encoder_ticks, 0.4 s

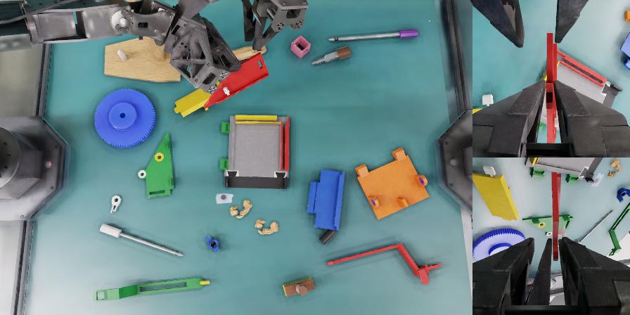R joints -31 29 -26 29 92 128, 169 -10 207, -45 22 -87, -86 -38 35, 21. L joints 23 0 26 -30 28 16, 138 24 185, 0 -67 -74, -86 -37 34, 5. Camera -156 -7 792, 22 4 -97, 0 -100 -5
1690,2378,1755,2375,3099,3505,21,2312,2048,2349,1707,2368,2232,5

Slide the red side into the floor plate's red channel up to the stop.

1690,2372,1761,2375,3096,3504,21,2313,2051,2353,1705,2371,2237,0
